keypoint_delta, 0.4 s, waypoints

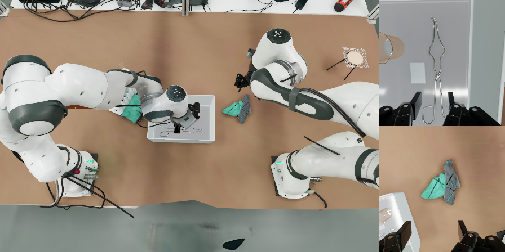R 270 899 468, 0 100 0, 96 0 -29, 71. L -39 1083 375, 0 100 -1, -3 -1 -100, 40. Camera 1162, 1 95 32, 100 -2 0

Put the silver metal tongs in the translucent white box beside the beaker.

R500500500496501501504500499 L498400499498500499499501499
